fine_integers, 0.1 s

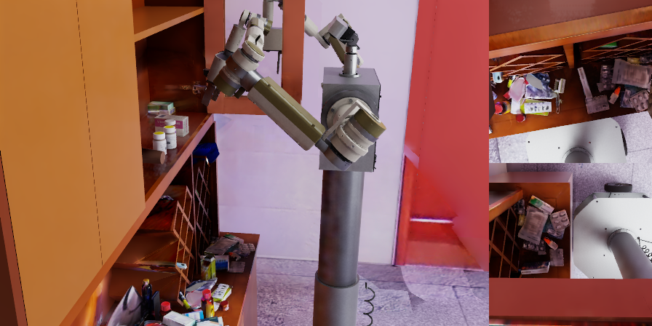R 308 -479 716, 1 -3 -100, -100 0 -1, 84. L 459 -65 690, 40 -7 -91, -18 -98 0, 66. Camera 81 1768 1139, 13 -93 -34, -99 -14 0
30825,-47945,71611,22164,-22145,440,8400,45873,-6535,69020,30238,-2685,6497,6637

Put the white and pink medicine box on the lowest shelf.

done
